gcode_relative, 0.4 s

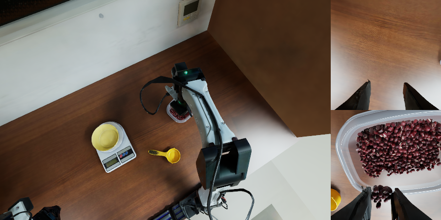R 356 -358 110, -10 -2 -99, 15 -99 1, 21. L 250 228 168, 32 9 -94, 27 -96 0, 41. Camera 226 -196 726, 27 -14 -95, -49 -87 0

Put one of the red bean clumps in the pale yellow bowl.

T1 G91 G1 X-0.1 Y-0.5 Z-1.2 A0.1 B0.1 C-0.3 S19.0
T2 G91 G1 X0.0 Y0.0 Z0.0 A0.0 B0.0 C0.0 S40.7
